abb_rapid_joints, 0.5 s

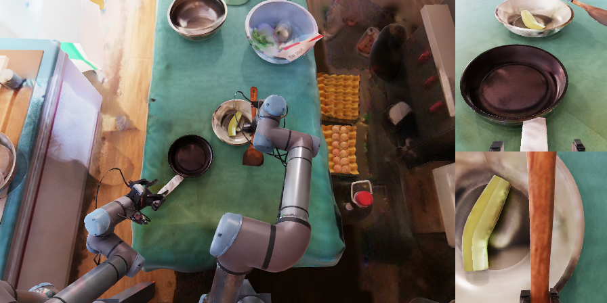R joints 73 -52 74 -113 -81 -193, 743 -347 90, 4 15 -99, -5 -99 -15, 18. L joints 52 -75 136 -196 -96 -174, 505 49 125, 50 -50 -71, -71 -71 1, 60. Camera 288 -206 1283, 30 -2 -95, -3 -100 1
T_ROB_R: MoveAbsJ [73.1,-51.7,74.4,-113.0,-81.2,-193.2], vmax, fine, tool0;
T_ROB_R: g_MoveTo 17.9;
T_ROB_L: MoveAbsJ [52.0,-75.4,136.3,-196.1,-95.6,-174.5], vmax, fine, tool0;
T_ROB_L: g_MoveTo 59.9;

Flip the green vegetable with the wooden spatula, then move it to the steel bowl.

T_ROB_R: MoveAbsJ [65.4,-60.8,93.6,-119.9,-87.2,-160.0], vmax, fine, tool0;
T_ROB_R: g_MoveTo 0.3;
